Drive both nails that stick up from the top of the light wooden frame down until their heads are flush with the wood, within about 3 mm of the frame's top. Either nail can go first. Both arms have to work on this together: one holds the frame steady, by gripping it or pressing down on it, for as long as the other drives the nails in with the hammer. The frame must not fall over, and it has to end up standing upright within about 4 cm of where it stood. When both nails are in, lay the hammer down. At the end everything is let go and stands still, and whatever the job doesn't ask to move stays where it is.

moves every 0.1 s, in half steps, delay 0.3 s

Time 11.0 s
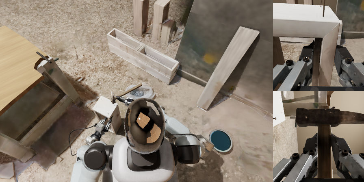C562 R464740369408491539508400496020e606771290 L453779352547510588588500453026e424739201

hold
R498480504502500500490
R496462506504500500490
R498468504
R500488502
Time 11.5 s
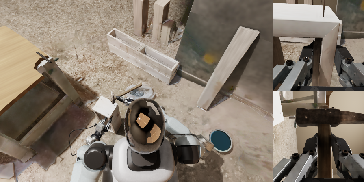C562 R464739369408491538508400496020e605771291 L453779352547510588588500453026e424739201

R500592500493502485490
R502682496487502469490
R502654494486500475490
R502562494493500491490e500504480
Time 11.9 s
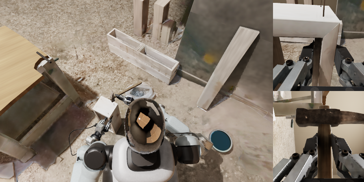C562 R463736369408490538508401493020e605771292 L453779352547510588588500453026e424739201

R500468496499500506490e487512487
R498384500506500523490
R498394498508498521490
R500456498505500508490
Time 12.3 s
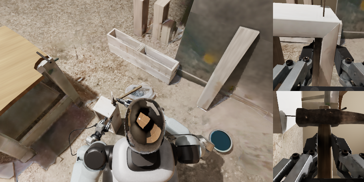C562 R463750370408499539500400497020e606771290 L454779352547510588588500453026e424739201

R502598498493500483490
R502688496485500469490
R502654494486500475490e507500466
R502562494493500489490e498504480
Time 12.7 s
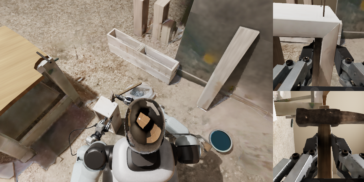C562 R463738369408490539508401493020e603772290 L454779352547510588588500453026e424739201

R500468496499500506490
R500384498506500523490
R498394498508500521490
R498454498505500508490
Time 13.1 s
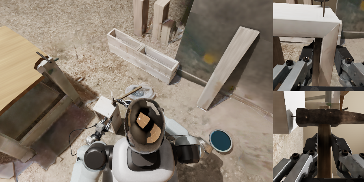C562 R463753370408499539500400497020e604772287 L454779352547510588588500453026e424739201

R502598498493500483490
R502690496487500467490
R502656494484500475490e505500466
R502564494491500491490e494506475
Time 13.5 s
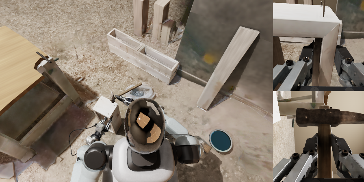C562 R463740369408490539508401493020e602773288 L454779352547510588588500453026e424739201

R502466494499500506490
R503384492506500521490
R501394492508500521490
R500454496505500508490
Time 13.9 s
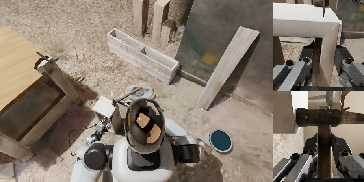C562 R463755370408499539500400497020e603773285 L454779352547510588588500453026e424739201

R500508502
R500506500
R500504500
R500504500
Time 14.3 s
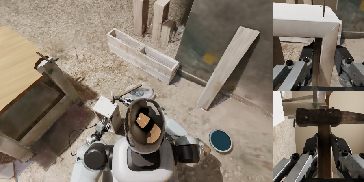C562 R464741369408489539509401494020e601774285 L454779352547510588588500453026e424739201

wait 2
R490500479
R479498460498498498490
R464492427
R459486412498496500490
R464488423496494502490
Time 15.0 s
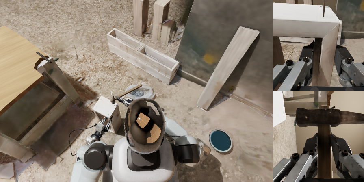C562 R463742367409491540507400493020e601774285 L454779352547510588588500453026e424739201

R476488448
R488496477
R495498488
R498500496
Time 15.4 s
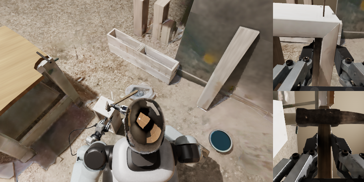C562 R456740354408492538507400495020e599776280 L454779352547510588588500453026e424739201

hold
hold
hold
hold
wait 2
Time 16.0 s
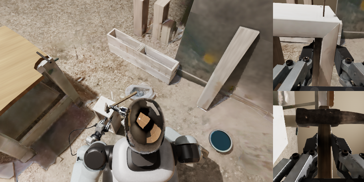C562 R455740352408492537507400495020e598777279 L454779352547510588588500453026e424739201

R498480500502500502490
R496462502504500504490
R498470502
R500486504
R504586504495500484490
R504676500489500469490
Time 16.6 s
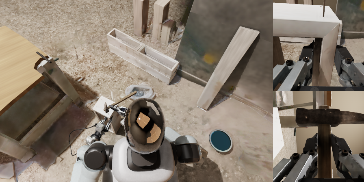C562 R454736351408490537509401495020e597777279 L454779352547510588588500453026e424739201

R504646498490500475490
R502560498495498490490
R500466500502498504490
R498384502508498521490e465518505
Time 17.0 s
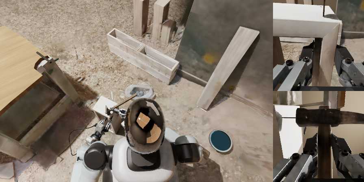C562 R455750352407498538500400497020e599776278 L454779352547510588588500453026e424739201

R498392504510500521490e468516503
R502448504505502508490
R502594504494500481490
R502678498489500469490
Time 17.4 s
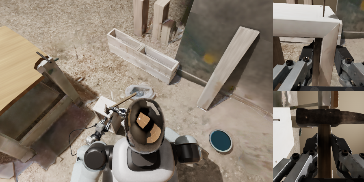C562 R454740351407491537507400495020e597777277 L453779352547510588588500453026e424739201

R504648498488500475490
R502560496495498490490
R500466500501498506490
R498384502508498521490e470516503
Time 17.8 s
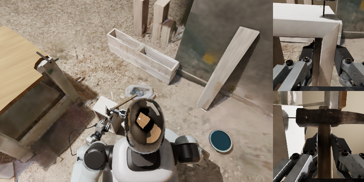C562 R454753352407499538500400497020e598776276 L454779352547510588588500453026e424739201

R498392504508500519490e472514504
R502448504505500508490
R504594502495500484490
R504686500489500467490
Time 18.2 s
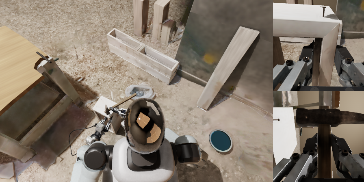C562 R454743351407492537507400495020e597777275 L453779352547510588588500453026e424739201

R502652498488500473490
R502562496495500490490
R502466496501500506490
R504384496506498521490
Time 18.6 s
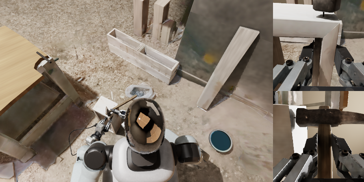C562 R454756352407499537500400497020e598776274 L453779352547510588588500453026e424739201

R504392498506498519490
R502448502507500507490e484508499
R500500504e491504493
R502504504
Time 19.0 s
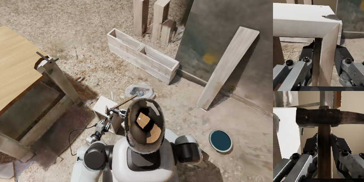C562 R455745351407492537507400496020e597777274 L454779352547510588588500453026e424739201

R502504502
R500504502
R500504502
hold
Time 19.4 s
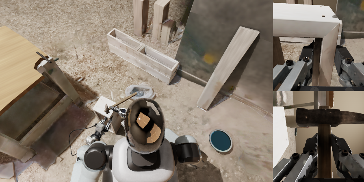C562 R455741351408490537508401493020e595778274 L454779352547510588588500453026e424739201

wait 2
R520500500498502502490 L500500500500500500525
R538500499496504502490 L500500500500500500525
R579500497490506503490 L502500500500500500522
R611496495488510505490 L504500498500500500509
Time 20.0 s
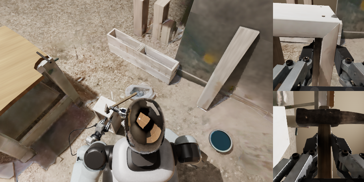C562 R455742351408490537508401494020e597777273 L453779352547510588588500453027e424739201

R629506499486514505490
R628514501482514504490
R615546518475518506490 L495498484
R600570530471522508490e530436432 L487496469
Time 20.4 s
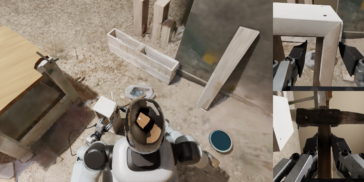C562 R473742351410490543512401501020e609767263 L453779352546510588588500453049e424739201

R581598543465526509490e497474440 L470494447
R568608550463528511490 L460492430
R562612553463528511490 L458498426
R562612553465526511490 L460500430
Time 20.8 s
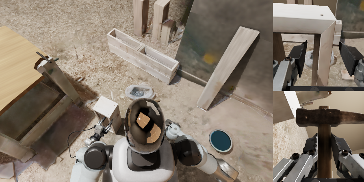C562 R495752356418494557519404518020e621752250 L452778348547510588588500453049e425734199

R560610553465526511490 L470500449
R560610555465528511490 L479502466
R560608553465528511490e453536484 L489500485
R559604557465526511490e453538492 L494502496
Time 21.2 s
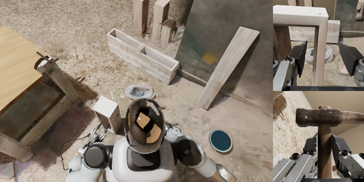C562 R508774367431504572534413537020e616754244 L444776334547510588588500453049e427722193

R561602561465528511490
R563604564467528511490
R561602561467526511490
R563602562467526511490
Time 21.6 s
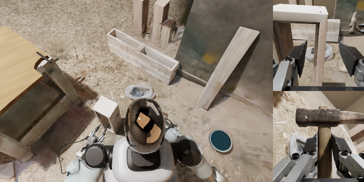C562 R520797378445520581550430551020e608760241 L443776331547510588588500453049e427718192

R561596561467526511490 Le510506499
R559598561467528511490 Le510506499
R559596563467528511490e448546550
R559598561467526511490
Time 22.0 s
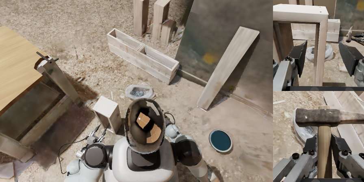C562 R533819389459538583566450556020e599769246 L442776331547510588588500453049e427719192

R563596564469526511490
R563598564467526511490
R561600563467528511490
R561598565467528511490
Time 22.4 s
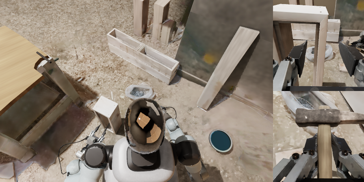C562 R545841399471556577580470552020e590777256 L442776331547510588588500453049e428719192

R555602561467524511490
R553604559471524512490
R542598544477518508490
R530592529481512506490e494490592
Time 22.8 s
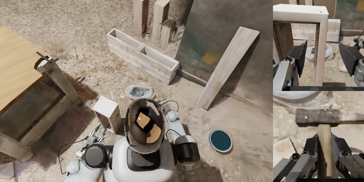C562 R557863410480573566591490540020e582782273 L442776331547510588588500453049e428719192

R515572517492506503490e501490564
R509556511
R504538504
R498522506
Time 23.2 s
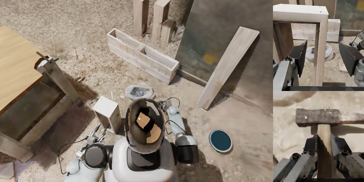C562 R564882417482581556596501529020e578783292 L442776331547510588588500453049e428719192

R497506512
R500500500500500500490
hold
R500490504
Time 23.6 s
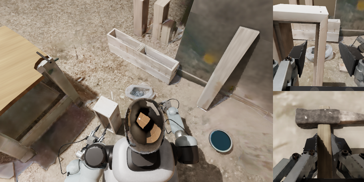C562 R566890417483581556596501529020e577782296 L442776331547510588588500453050e428719192

R500490504
R501490506
R504496502
R504498502
